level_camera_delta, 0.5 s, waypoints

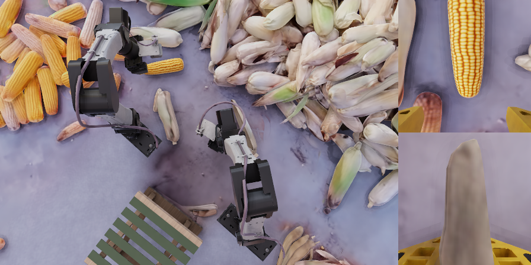R 50 1151 92, -24 97 7, 49 6 87, 23. L -215 1052 378, 27 96 4, 14 0 -99, 64. Camera 1186, -1 99 10, 100 1 0

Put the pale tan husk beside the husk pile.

R501466515508500503477 L500500500500500500499
